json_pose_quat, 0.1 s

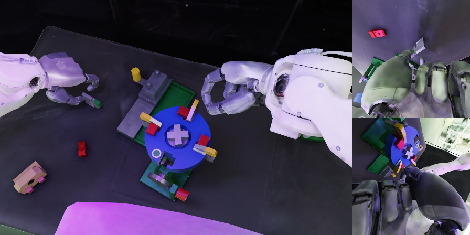R 447 9 268, -35 53 -77, -93 -10 36, 0, tips -37 -91 190, -35 -94 190, -21 -75 99, -2 -79 92, 15 -87 82. L 500 335 74, 7 -5 -100, 94 -34 8, 23, tips -45 81 196, -43 112 197, -20 75 102, 0 77 96, 19 83 84. Camera 187 3 796, 38 9 -92, 24 -97 0
{"right": {"position": [0.447, 0.009, 0.268], "rotation": [0.067, -0.663, 0.667, 0.334], "gripper": 0.000, "thumb": [-0.037, -0.091, 0.190], "index": [-0.035, -0.094, 0.190], "middle": [-0.021, -0.075, 0.099], "ring": [-0.002, -0.079, 0.092], "little": [0.015, -0.087, 0.082]}, "left": {"position": [0.500, 0.335, 0.074], "rotation": [0.038, 0.819, 0.572, 0.014], "gripper": 0.023, "thumb": [-0.045, 0.081, 0.196], "index": [-0.043, 0.112, 0.197], "middle": [-0.020, 0.075, 0.102], "ring": [0.000, 0.077, 0.096], "little": [0.019, 0.083, 0.084]}}

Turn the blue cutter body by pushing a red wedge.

{"right": {"position": [0.446, 0.021, 0.264], "rotation": [0.066, -0.659, 0.670, 0.336]}, "left": {"gripper": 0.025, "thumb": [-0.044, 0.082, 0.196], "index": [-0.043, 0.111, 0.196], "ring": [0.000, 0.077, 0.095]}}
